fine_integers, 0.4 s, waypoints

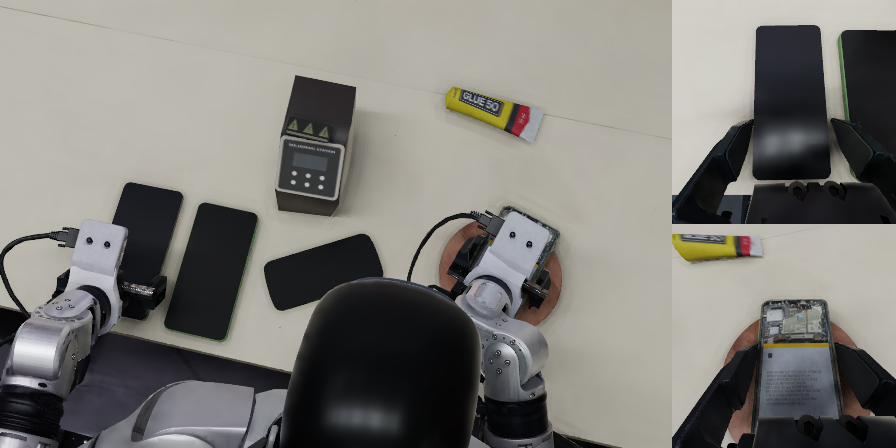R 300 -113 24, 72 -23 -66, -31 -95 0, 76. L 179 325 12, 63 -1 -78, 1 -100 2, 82. Camera -68 12 955, 36 9 -93, 23 -97 0
29968,-11319,2419,27174,-4258,12339,7571,17886,32472,1187,29440,266,10471,8150

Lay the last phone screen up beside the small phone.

29970,-11349,3993,27438,-4087,12748,3508,19360,31110,7039,26507,-471,11961,8260
